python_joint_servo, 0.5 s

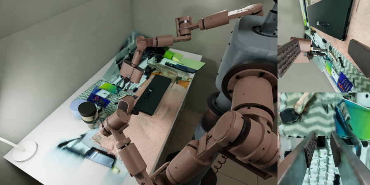R joints -27 93 35 -34 55 65 -61, 608 -71 24, 24 29 -93, 97 -4 24, 24. L joints -106 -79 115 -103 -66 73 146, 447 111 117, 10 -87 -47, 3 48 -88, 82. Camera 137 677 822, 32 -65 -69, -90 -44 0
right.servo_j([-0.463, 1.628, 0.602, -0.596, 0.954, 1.137, -1.068])
right.gripper.move(0.024)
left.servo_j([-1.856, -1.376, 2.009, -1.805, -1.155, 1.274, 2.544])
left.gripper.move(0.082)

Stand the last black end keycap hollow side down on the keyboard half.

right.servo_j([-0.469, 1.631, 0.603, -0.582, 0.955, 1.123, -1.080])
right.gripper.move(0.023)
